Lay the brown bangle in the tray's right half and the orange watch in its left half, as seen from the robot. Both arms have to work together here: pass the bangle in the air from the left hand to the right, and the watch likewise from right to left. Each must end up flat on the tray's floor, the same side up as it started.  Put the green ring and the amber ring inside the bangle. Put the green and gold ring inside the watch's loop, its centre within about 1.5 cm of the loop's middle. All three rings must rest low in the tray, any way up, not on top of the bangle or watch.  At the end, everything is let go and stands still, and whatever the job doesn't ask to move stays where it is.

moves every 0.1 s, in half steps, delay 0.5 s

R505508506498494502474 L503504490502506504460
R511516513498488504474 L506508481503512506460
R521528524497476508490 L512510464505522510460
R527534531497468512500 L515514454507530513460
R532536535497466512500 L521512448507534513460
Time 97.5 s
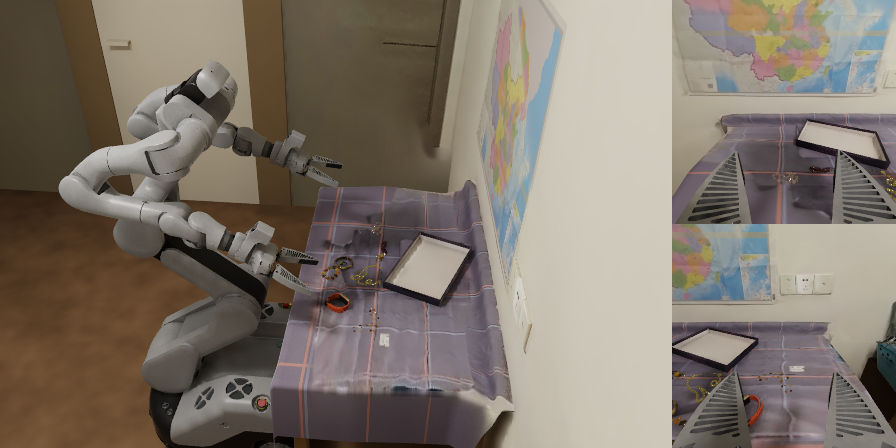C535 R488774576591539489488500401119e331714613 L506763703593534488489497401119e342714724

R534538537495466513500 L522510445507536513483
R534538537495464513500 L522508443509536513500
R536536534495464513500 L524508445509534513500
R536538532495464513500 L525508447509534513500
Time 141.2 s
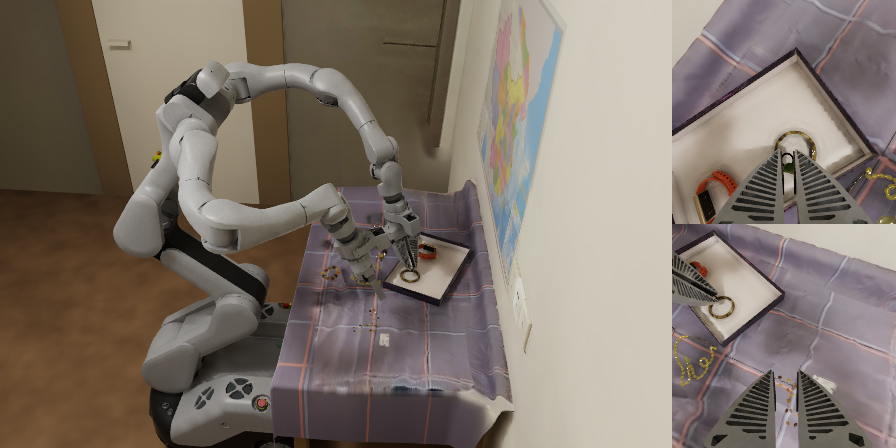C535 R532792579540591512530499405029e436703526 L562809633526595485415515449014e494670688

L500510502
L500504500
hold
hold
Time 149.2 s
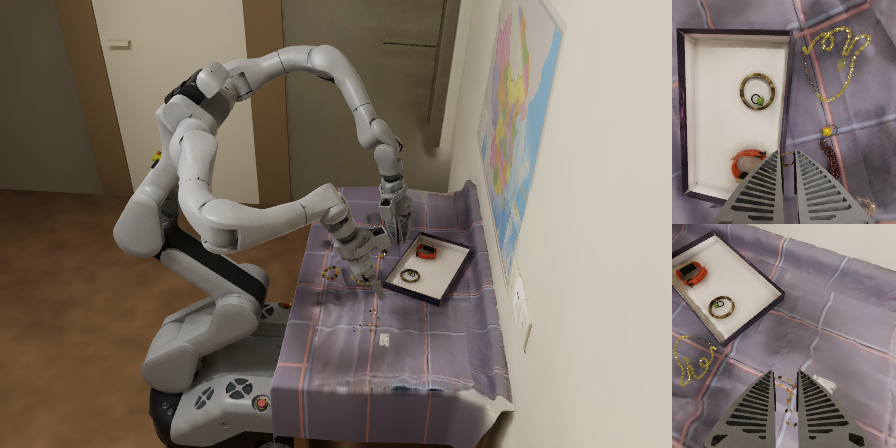C535 R532792579541591512530499405029e436703526 L556802658516599499409515537015e492656697

L539504506499514490500
L529510505499512492500
L539512504499516490500
L523510506499510494500
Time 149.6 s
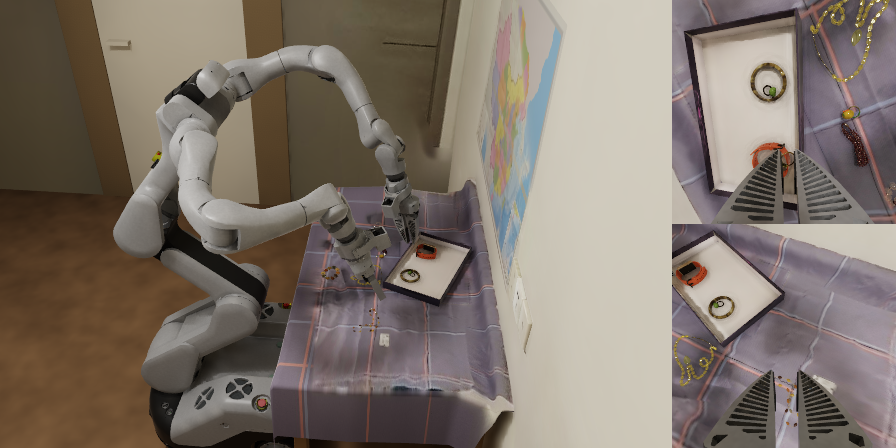C535 R532792579541591512530499405029e436703526 L566802659525597496417523550015e493657698

L508520501
L504528500500502498500
L502530500
L500526502
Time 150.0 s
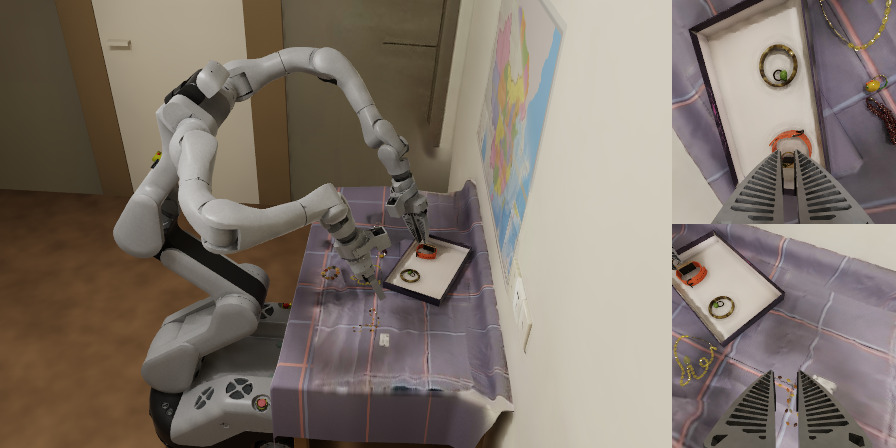C535 R532792579541591512530499405029e436703526 L575802660533594493426530560015e494660701

L502518500
L500516500
L500514498
L500514498
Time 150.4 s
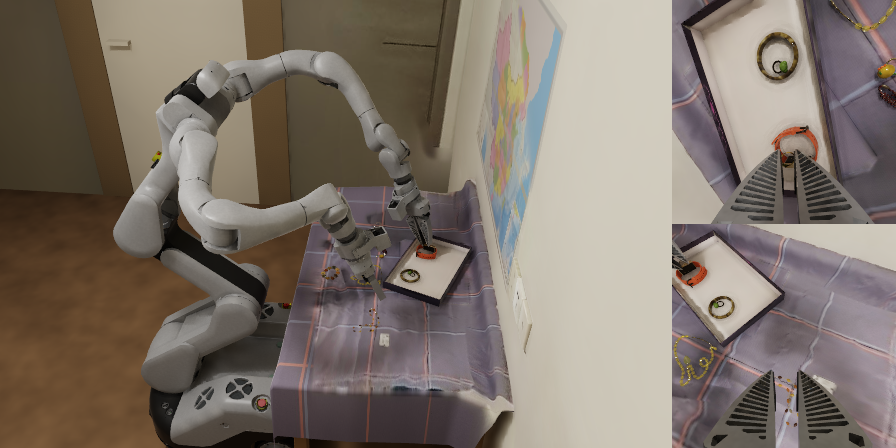C535 R532792579541591512530499405029e436703526 L578806660535593491429532563015e494663701

L500514500
L500514500
L500510500
L500506498
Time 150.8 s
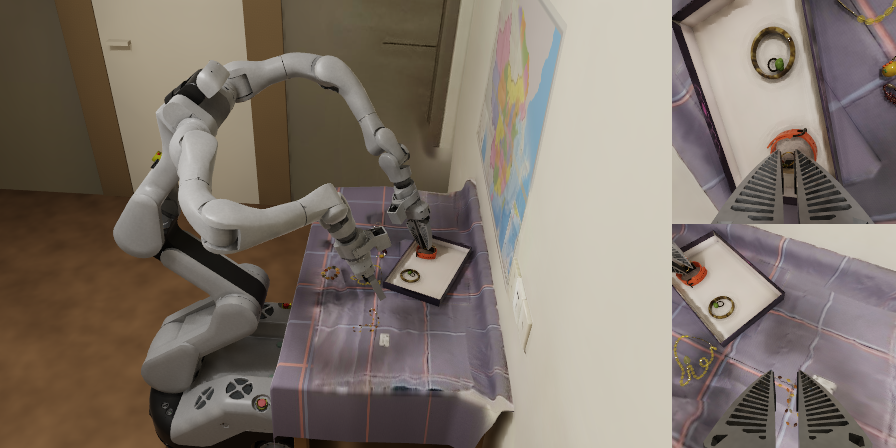C535 R532792579541591512530499405029e436703526 L578809661535593491429532563015e495666700

hold
Le501506508
Le501504510
L499504506
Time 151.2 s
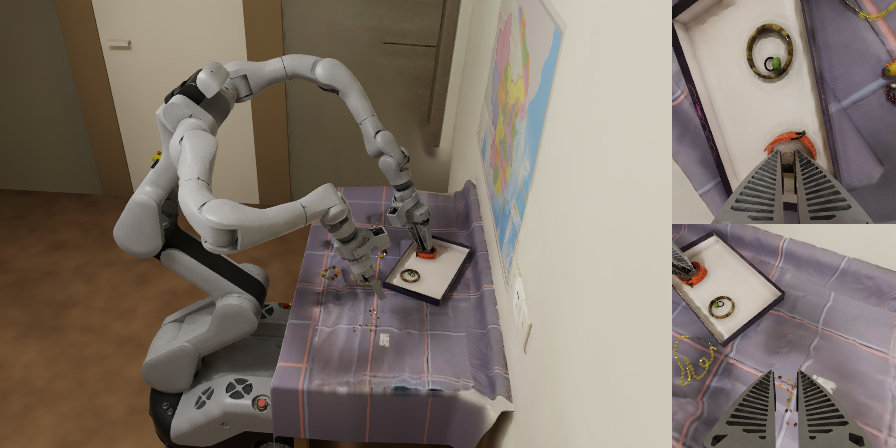C535 R532792579541591512530499405029e436703526 L578811661535593491429532563015e495668700

hold
hold
hold
hold
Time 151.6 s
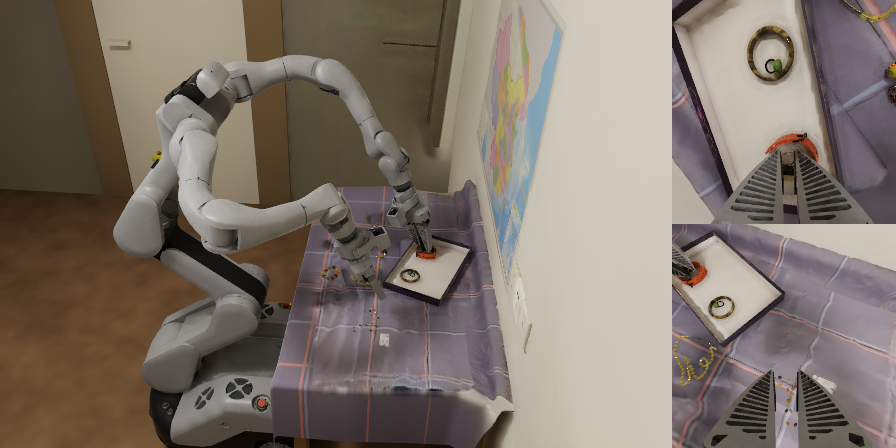C535 R532792579541591512530499405029e436703526 L578812660535593491430533563015e495668700

hold
L500500498500502500514
L500500498500502500506
hold
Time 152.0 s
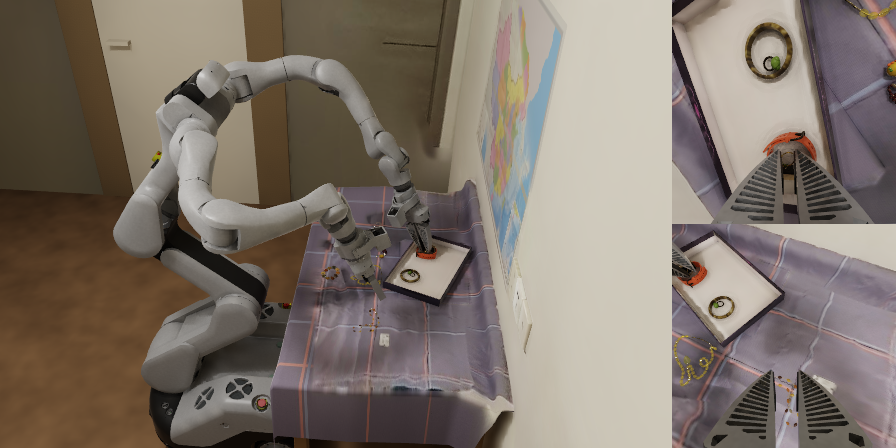C535 R532792579541591512530499405029e436703526 L578812661535593491429532563015e496669700

hold
hold
hold
hold
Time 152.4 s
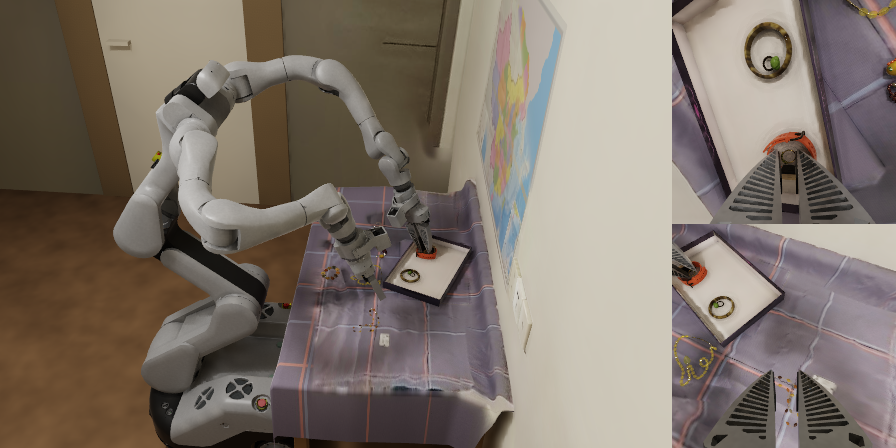C535 R532792579541591512530499405029e436703526 L578812661535593491430532563022e496669701

hold
hold
L500476502
L500454502
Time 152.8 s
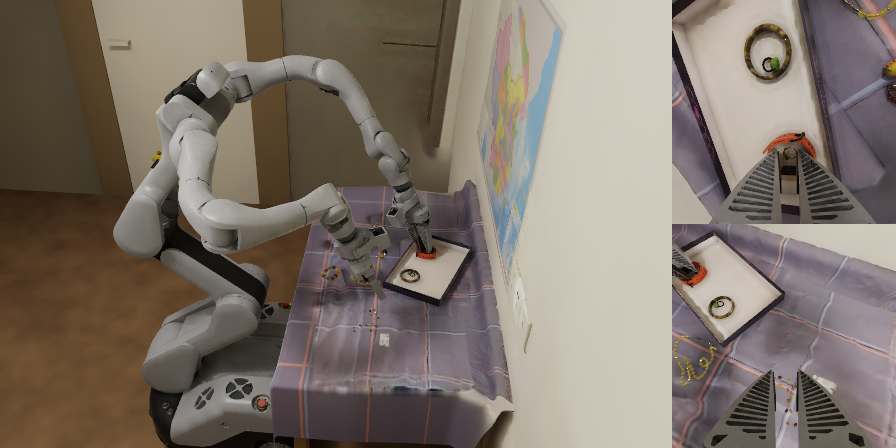C535 R532792579541591512530499405029e436703526 L578812661535593491430532563021e495668701

L500444500498494500506
L496446498498486502506
L490466501498476502500
L484486502496468502500
L476498503494464505500
L474500503495462507500
L472502505497462506500
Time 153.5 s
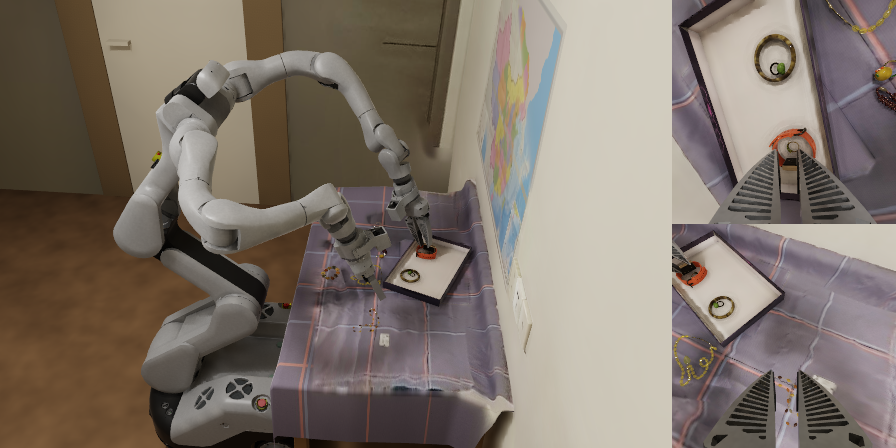C535 R532792579541591512530499405029e436703526 L577805660534594491428532561024e495663702

L472502505497462506500e505514508
L470504503497462506500e505518510
L465512514497460508500
L469508511495462507500
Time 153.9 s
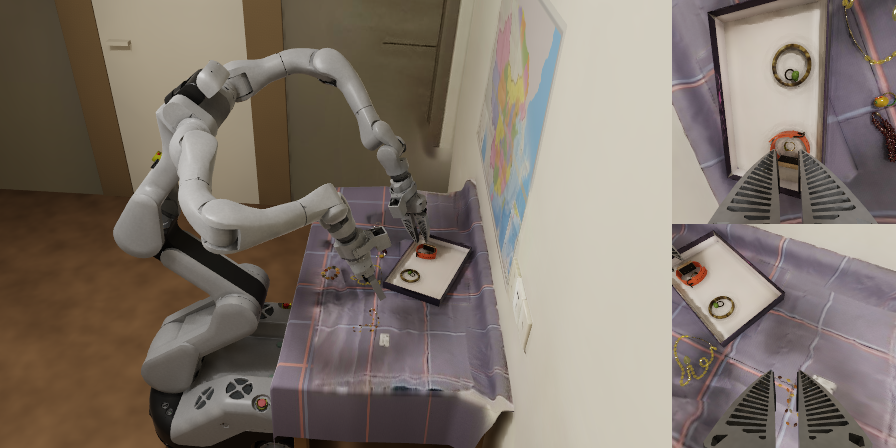C535 R532792579541591512530499405029e436703526 L573801660532595495415531542026e494660702

L473504509495462507500
L473506511497460506500
L473506511497460506500
L469508509497462508500
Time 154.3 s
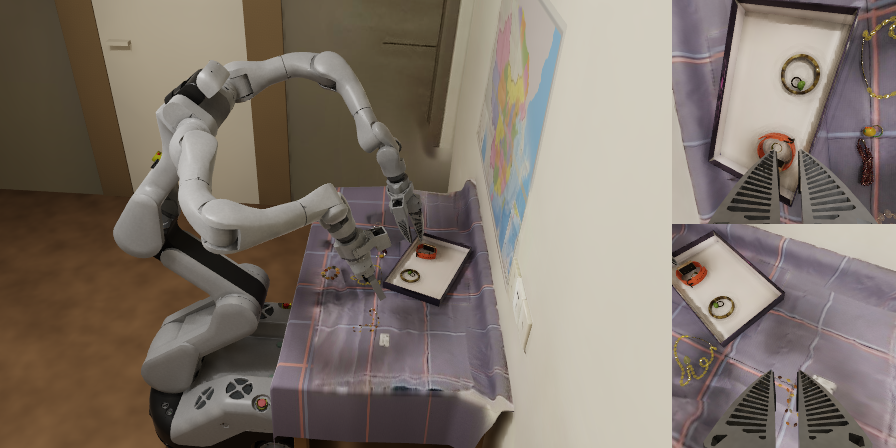C535 R532792579541591512530499405029e436703526 L567801659528596500405528515026e494663703

L471506511497462508500
L471506509497462508500
L467508510497462508500
L467508510497462508500e501510492
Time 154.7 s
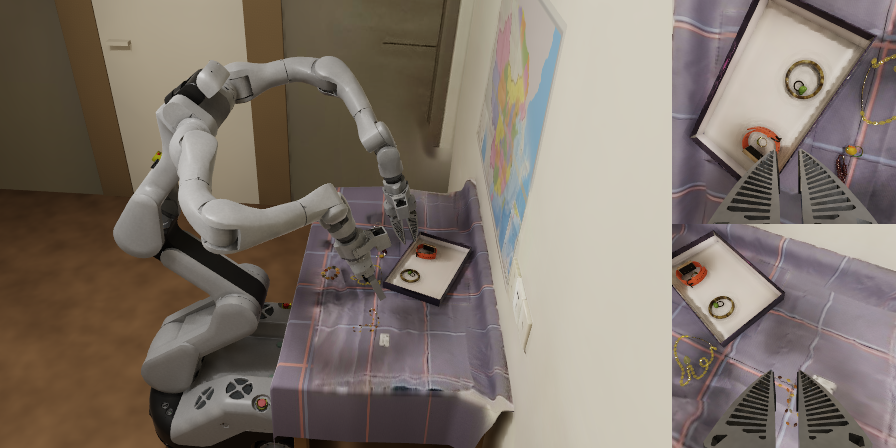C535 R532792579541591512530499405029e436703526 L561801659524597502404524487026e495666703

L467510514497462508500e499502490
L482496502496462504500
L482496500496462504500
L474502503497464506500
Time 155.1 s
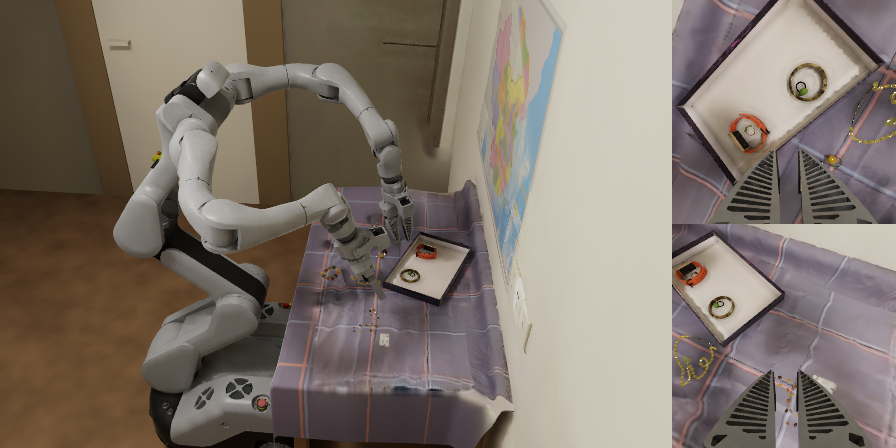C535 R532792579541591512530499405029e436703526 L556801659518598503410518460026e496670703

L476502503494462505500e499490506
L478500504494462505500e499486510
L488488497494464503500
L480494500494464505500
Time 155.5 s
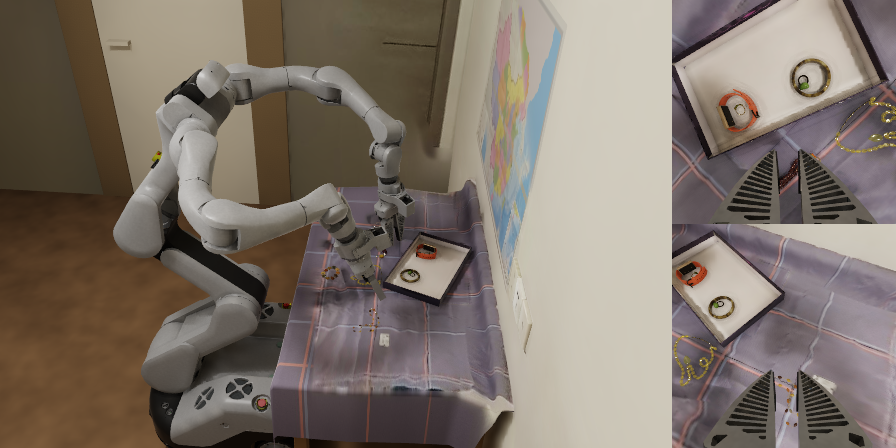C535 R532792579541591512530499405029e436703526 L549802659511599504424511436026e496671703

L476498503495462507500
L478500502496464504500e497482512
L482502502496470504500e497478508
L494510497496482500500
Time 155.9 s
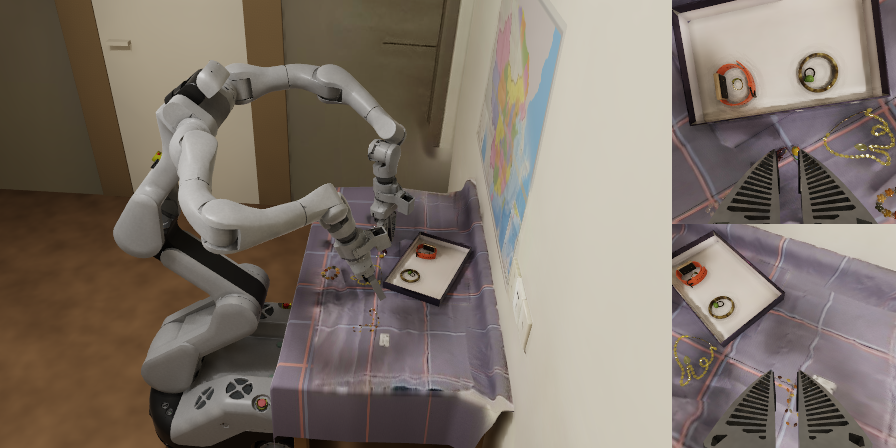C535 R532792579541591512530499405029e436703526 L543803659505600503444505417026e496671705

L498526500498490500500
L492534501
L494528503500496502500
L496522502e501504486
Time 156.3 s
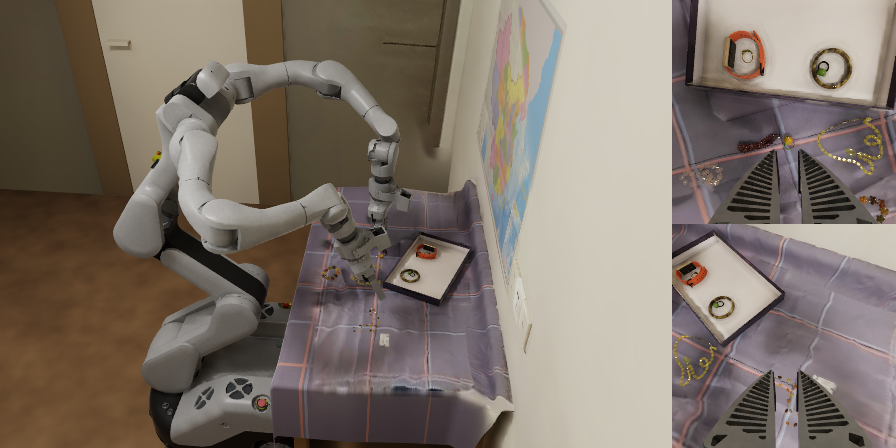C535 R532792579541591511530499405029e436703526 L537804659500600500468500405026e496670708

L498520500e500502484
L502510496
L502508498
L500512502
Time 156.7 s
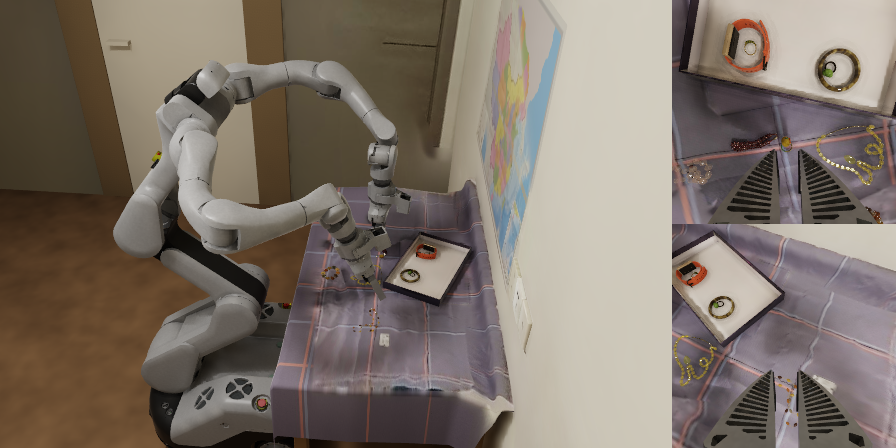C535 R532792579541591511530499405029e436703526 L536808659500600498475498403026e496671709

L498512502
L498514502
L500510502
L498504502
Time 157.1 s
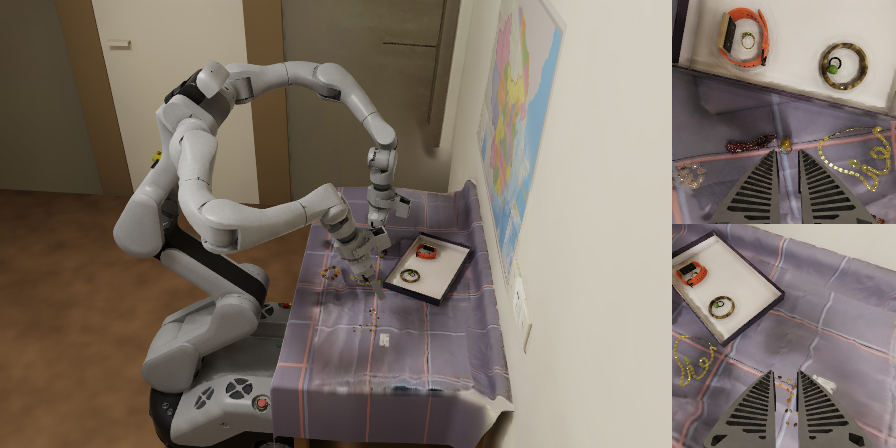C535 R532792579541591511530499405029e436703526 L536811658499600498476498403026e496672707

hold
hold
hold
L498506502
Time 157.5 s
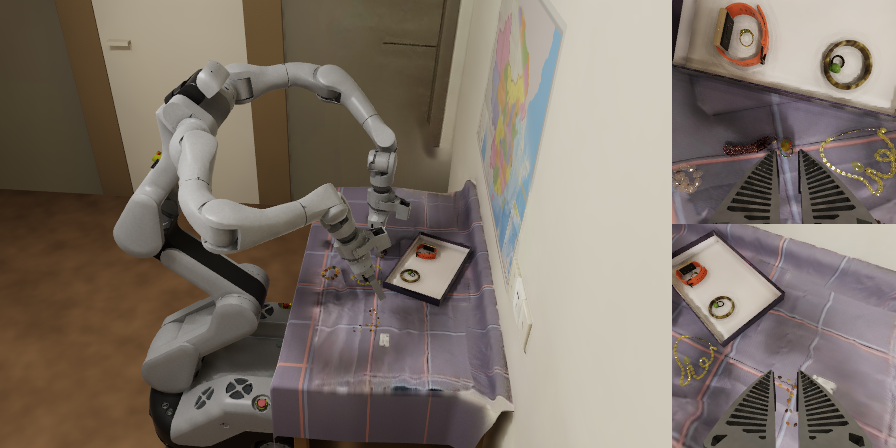C535 R532792579541591511530499405029e436703526 L536813659500600498476498403026e496674706

L498510500
L500514500
L500512500
L500512502
L500512500
L500508500
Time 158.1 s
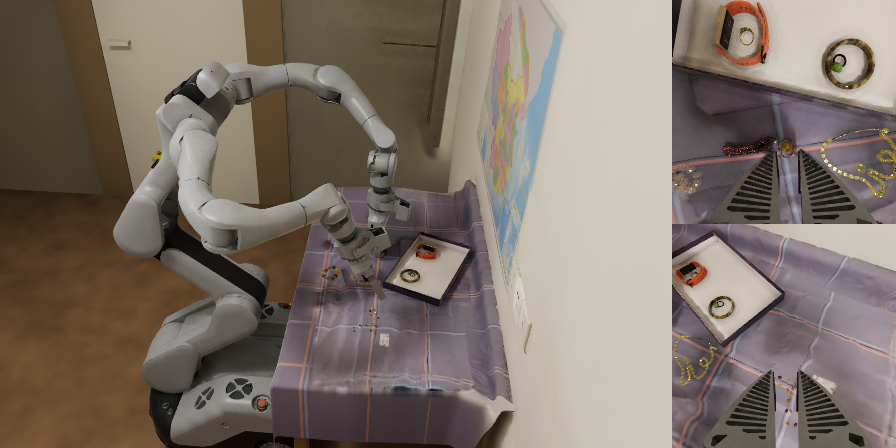C535 R532792579541591511530499405029e436703526 L536814659499600498476498403026e496674706

L500504500
L502502502502500500483
L502502502502500500483
L500502500500500500494
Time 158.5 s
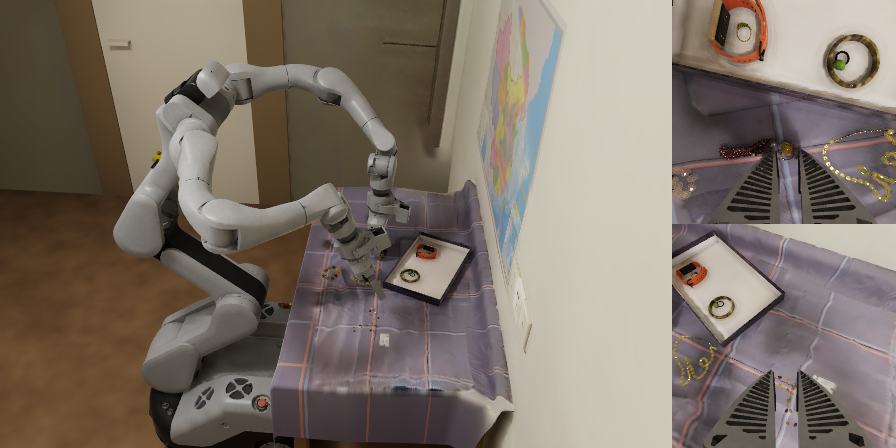C535 R532792579541591511530499405029e436703526 L536817659499600498476498403026e497676706

hold
hold
hold
L498502502500500500506
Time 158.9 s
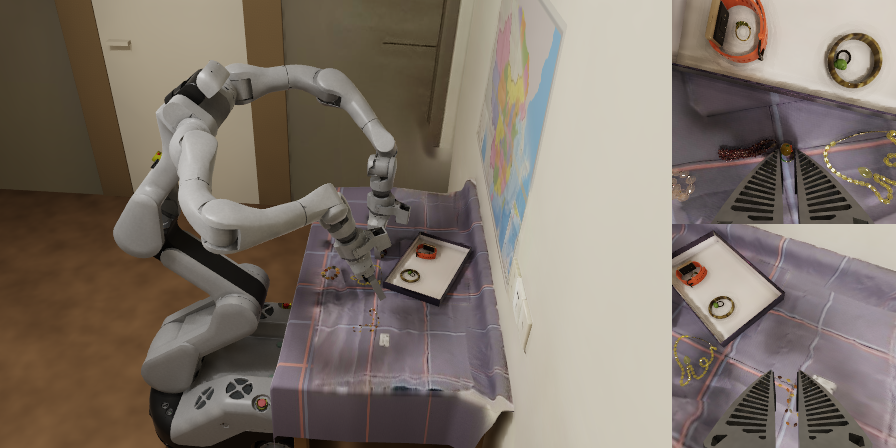C535 R532792579541591511530499405029e436703526 L536817659500600499475498403015e497676705

hold
hold
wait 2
L498482500
L498462500
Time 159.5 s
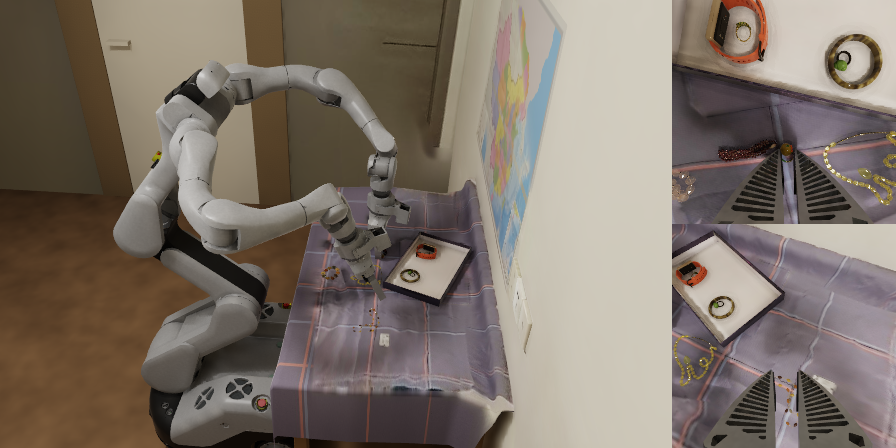C535 R532792579541591511530499405029e436703526 L536817659500600498476498403014e497676705

L504438498
L506422495
L518434476497508492500
L532454458497512486500
L538476446494514485500
L544490437494516483500
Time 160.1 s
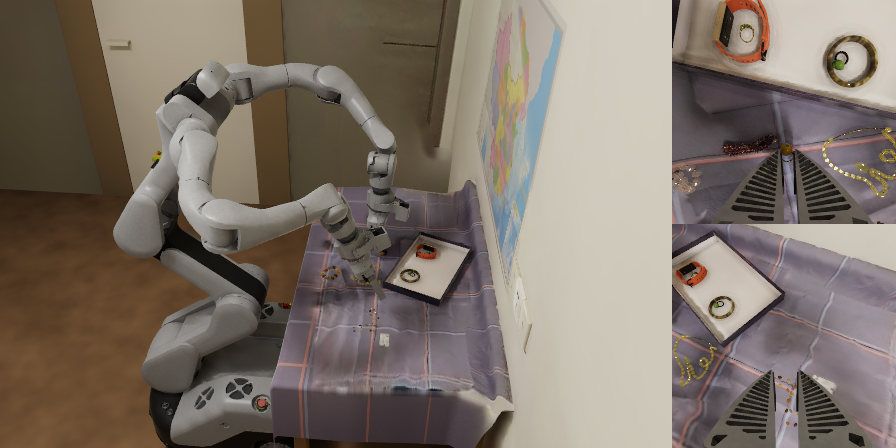C535 R532792579541591511530499405029e436703526 L536813659499600499476499403014e496673706

L542498439494516485500
L540502439494516485500
L540502439494516485500
L540500437492516485500
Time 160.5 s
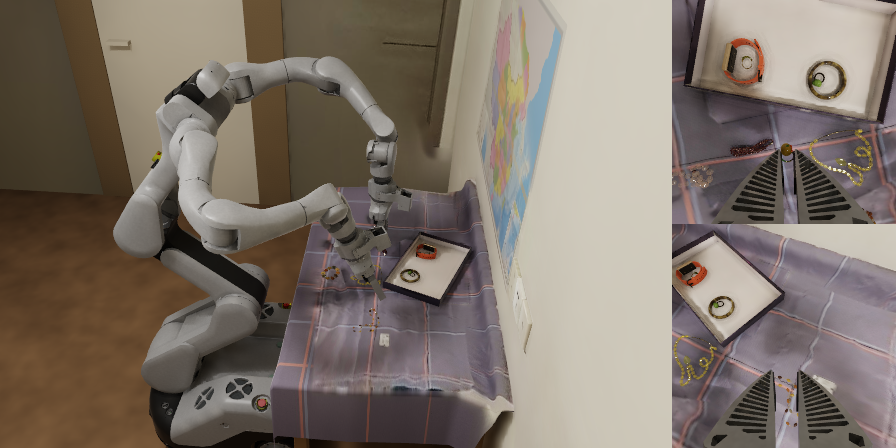C535 R532792579541591511530499405029e436703526 L540803654505600497470499404014e496667707

L538504440492514485500
L533510448495512487500
L524508461497508490500
L514516476497504494500
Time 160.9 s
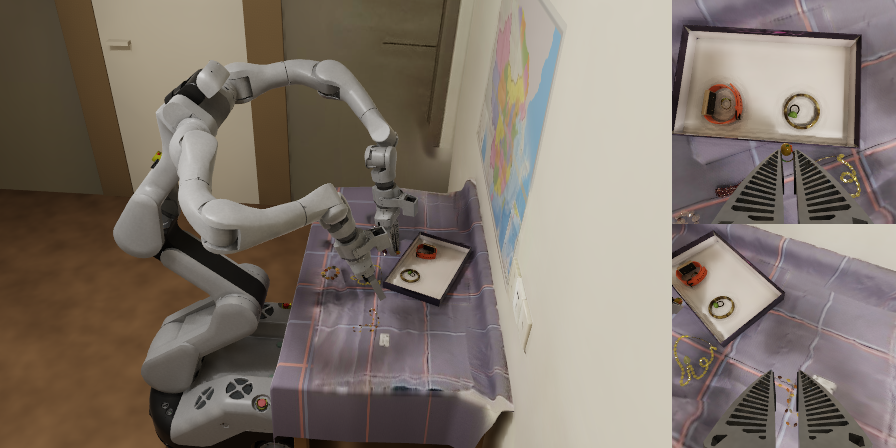C535 R532792579541591511530499405029e436703526 L549803642516598492459499409014e496668701

L507524487
L504526496
L504520496
L502514496
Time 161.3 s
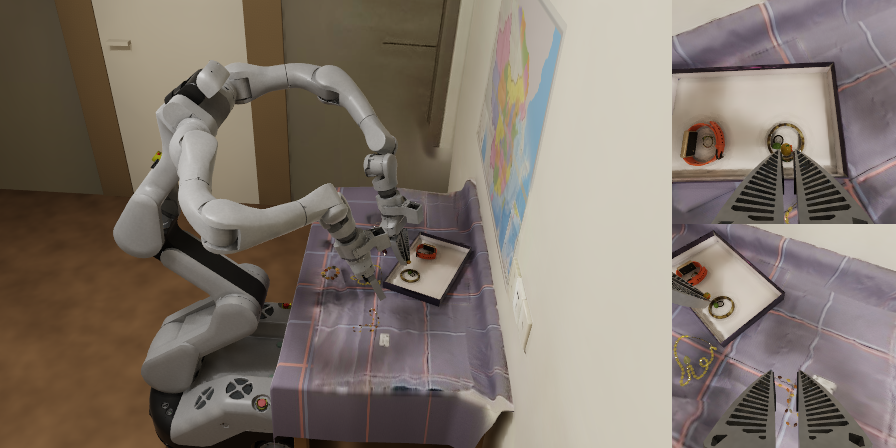C535 R532792579541591511530499405029e436703526 L557804632525596486450501413014e496671696

L502512498e502516504
L504510498e502514504
L498514504
L498512502
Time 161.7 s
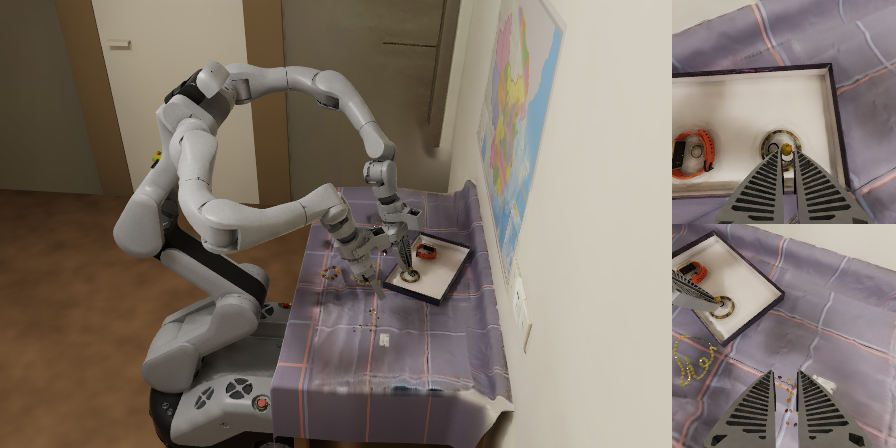C535 R532792579541591511530499405029e436703526 L558808630527595485449501414014e496674694

L500510500
L502506500
hold
hold
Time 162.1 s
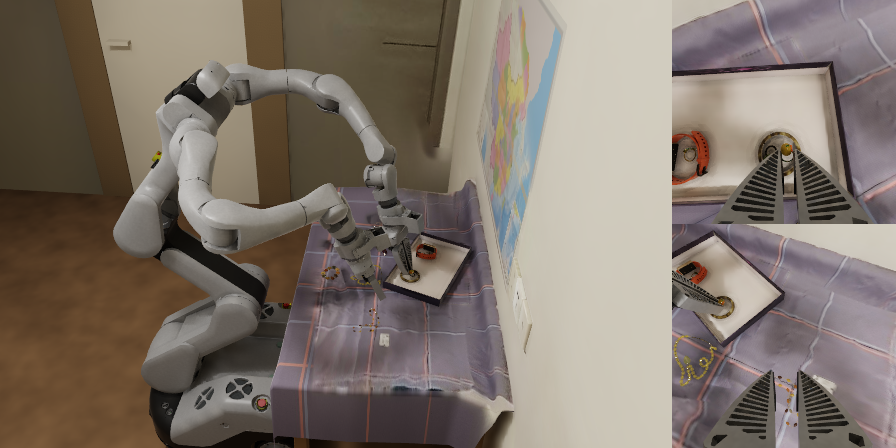C535 R532792579541591511530499405029e436703526 L558811629527595485449501414014e496676694

hold
hold
hold
hold
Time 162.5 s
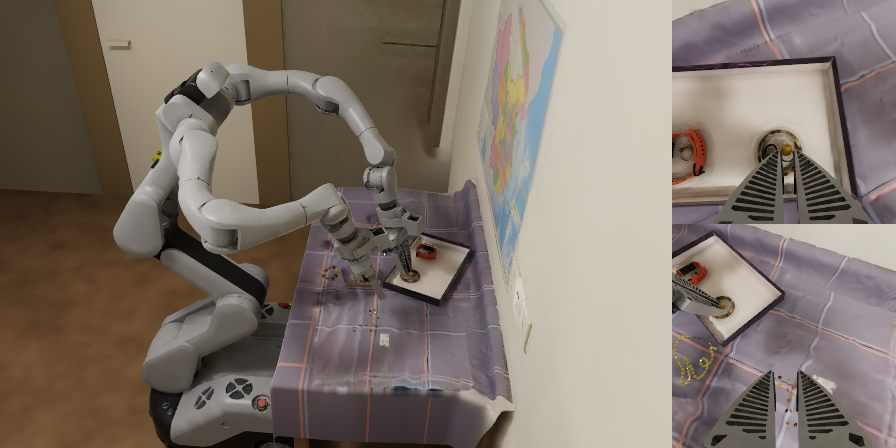C535 R532792579541591511530499405029e436703526 L558813629527595485449501414014e496678694

hold
L500500500500502500514
L500500500500502500506
hold
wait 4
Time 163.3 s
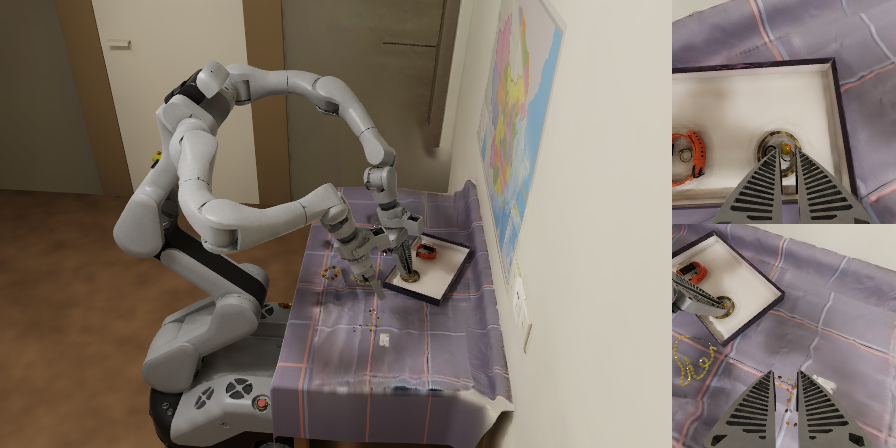C535 R532792579541591511530499405029e436703526 L558813629527595485449501414021e496678693

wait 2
L500480500
L500462500
L487440505500500500540
L473426513500500500540
L456432525498500500521
L445442534e495464587
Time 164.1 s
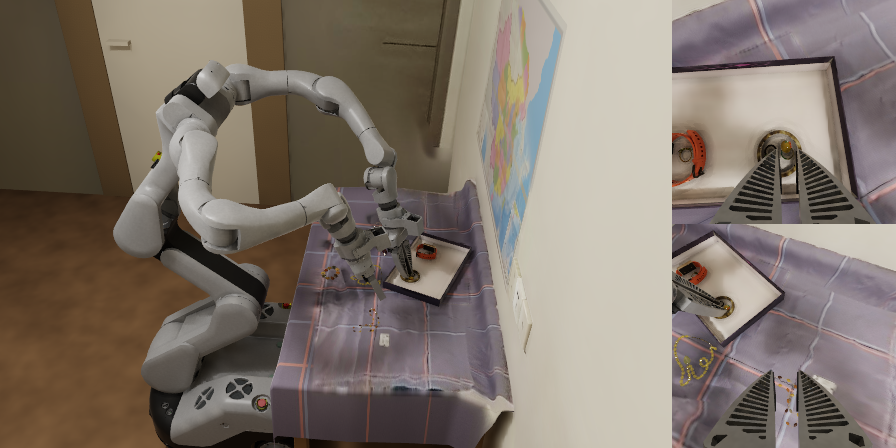C535 R532792579541591511530499405029e436703526 L558812629527595485449501414020e496677694

L453458529e493474569
L466472520
L485484510
L496494500
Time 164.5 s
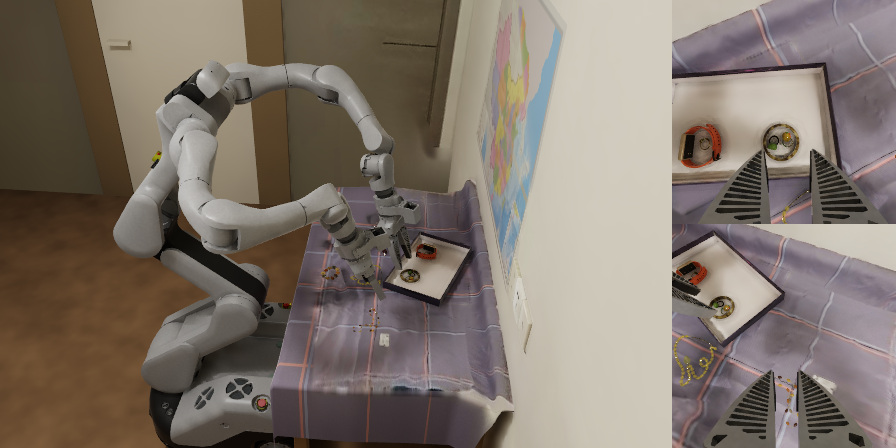C535 R532792579541591511530499405029e436703526 L554801632526595485448501414057e496670700

hold
hold
hold
hold
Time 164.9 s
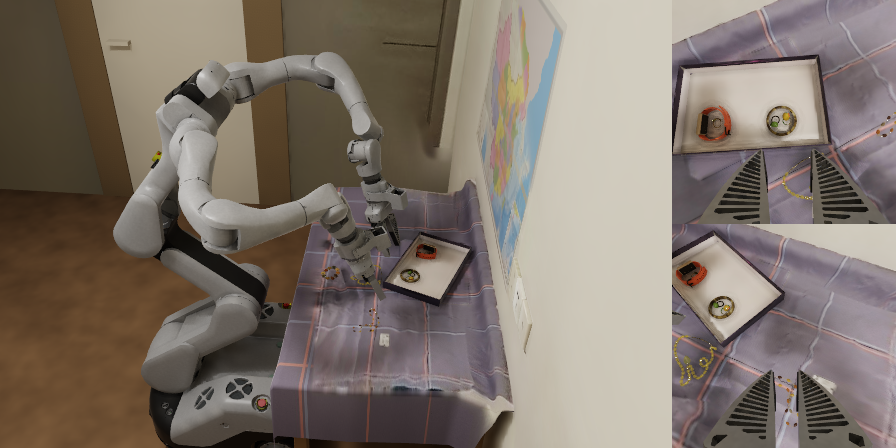C535 R532792579541591511530499405029e436703526 L545794637526595485448501415059e495664712

hold
hold
hold
hold
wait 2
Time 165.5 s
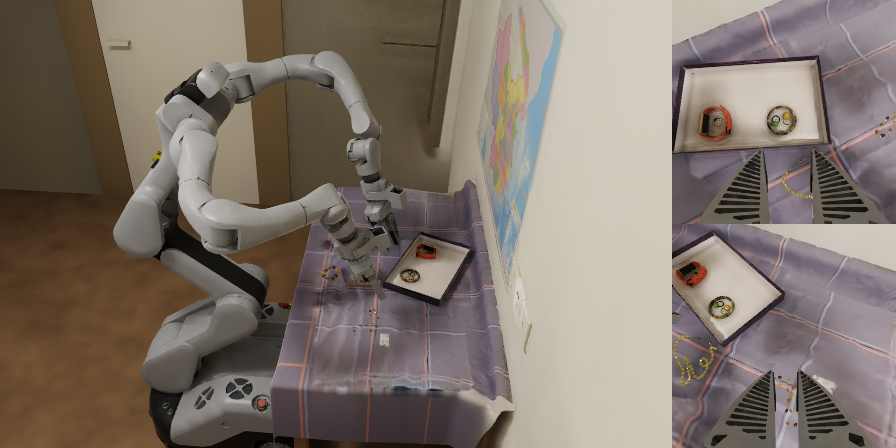C535 R532792579541591511530499405029e436703526 L545793637527595485448500414059e494664713

hold
hold
hold
